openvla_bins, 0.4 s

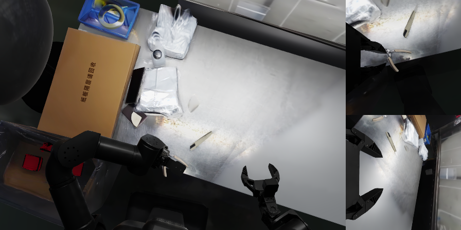R 346 202 1356, -7 -72 69, 100 -8 1, 94. L -43 190 1425, 11 20 97, -53 84 -11, 32. Camera 1502, -1 -14 -99

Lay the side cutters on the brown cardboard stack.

146 135 125 127 129 132 255 171 129 153 127 132 142 85
